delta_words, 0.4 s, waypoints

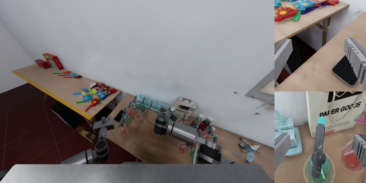R 322 649 469, 58 57 58, 71 0 -70, 53. L -279 678 429, -24 37 90, 96 0 26, 47. Base. Camera 895, 0 66 75, 100 0 0

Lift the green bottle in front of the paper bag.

R right 20 down 62 away 24 ccw 4 close 1 L right 0 tipaway 0 close 1 B500500500
